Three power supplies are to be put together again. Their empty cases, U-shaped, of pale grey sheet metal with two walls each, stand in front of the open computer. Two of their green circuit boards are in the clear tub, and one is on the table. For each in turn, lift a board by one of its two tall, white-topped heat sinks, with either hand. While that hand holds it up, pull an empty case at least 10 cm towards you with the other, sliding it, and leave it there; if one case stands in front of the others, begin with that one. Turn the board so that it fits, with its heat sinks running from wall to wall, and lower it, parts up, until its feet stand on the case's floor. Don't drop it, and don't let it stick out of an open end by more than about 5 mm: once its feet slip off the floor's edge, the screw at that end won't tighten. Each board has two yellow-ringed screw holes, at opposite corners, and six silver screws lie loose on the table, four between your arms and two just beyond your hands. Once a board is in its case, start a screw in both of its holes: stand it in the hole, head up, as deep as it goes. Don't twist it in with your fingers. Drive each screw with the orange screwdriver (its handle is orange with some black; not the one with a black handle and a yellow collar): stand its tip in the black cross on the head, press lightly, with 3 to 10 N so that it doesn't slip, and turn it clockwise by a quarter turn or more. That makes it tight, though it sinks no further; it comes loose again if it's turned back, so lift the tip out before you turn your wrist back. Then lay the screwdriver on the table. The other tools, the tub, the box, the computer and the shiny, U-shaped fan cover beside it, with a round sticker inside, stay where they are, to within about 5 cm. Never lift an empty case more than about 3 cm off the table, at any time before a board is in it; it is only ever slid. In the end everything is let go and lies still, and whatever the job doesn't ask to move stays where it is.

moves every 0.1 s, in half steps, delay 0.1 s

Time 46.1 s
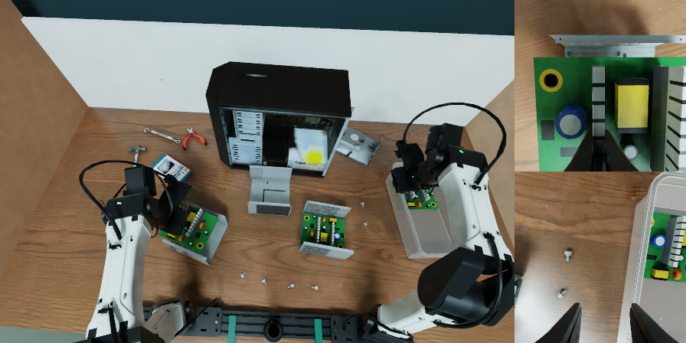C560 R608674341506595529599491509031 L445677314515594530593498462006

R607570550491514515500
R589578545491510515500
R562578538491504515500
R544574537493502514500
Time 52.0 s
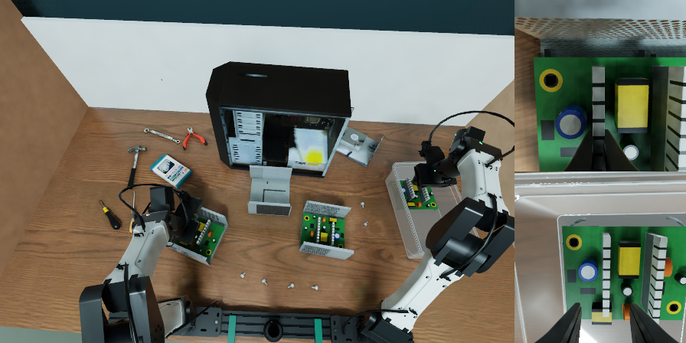C560 R630693350500598522600500500031 L446706316513595529593499463006

hold
R500516500500500500510 L500502500500500500525
R502532500500500502510 L500502500500500500525
R500550498498500502505 L498502496500500500514
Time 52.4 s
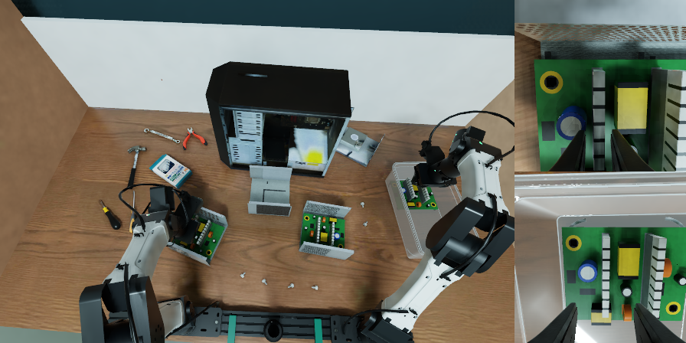C560 R631693352502597524600498500040 L446705317514594530593498463030

R495570488494500504500 L498502496
R491572485492500504500 L496466508506502504500
R491564483492500504500 L493428522514502505500
R491548485494500504500 L502398528516510505500
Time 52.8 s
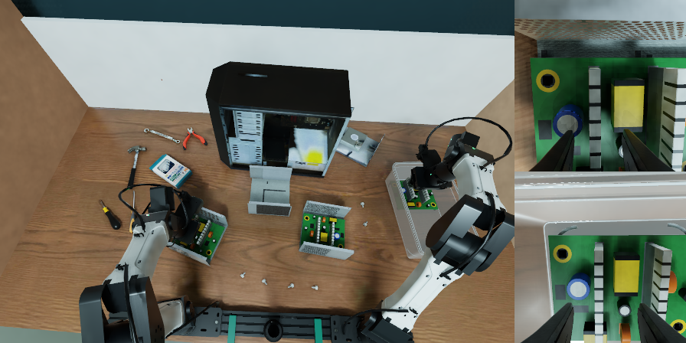C560 R631701351501597524600499500040 L446704315514595528593497463030

R493540486 L510382537520518505500
R493532486 L546392537514540499500
R491526486 L577400542510560493500
R491522488 L611408549513580487500
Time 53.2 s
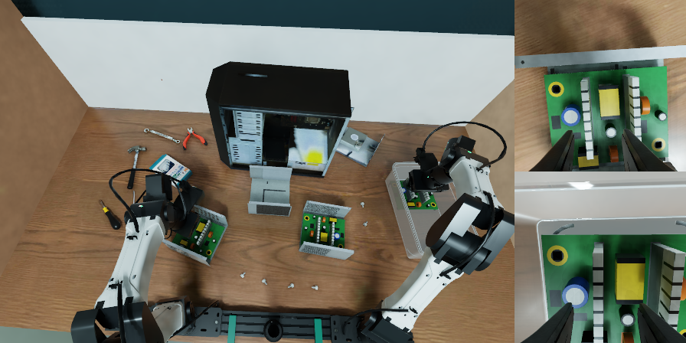C560 R631703351501597523600499500040 L452687319520594529586498449030

R491520488 L629420548517592483500
R491520488 L644438537521602479500
R491520488 L650450529525606476500
R493516490 L650466527526602472500
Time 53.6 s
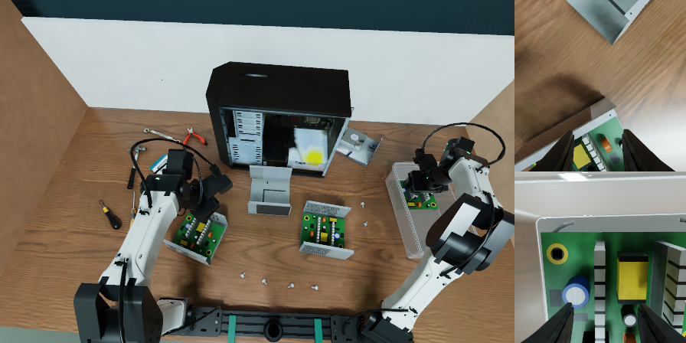C560 R631705350501598522600500500040 L474678326541589520552495415030

R496508496 L648474531528598470500
R498504498 L628498528520584473500
L612516523515572475500
L584526523511552479500
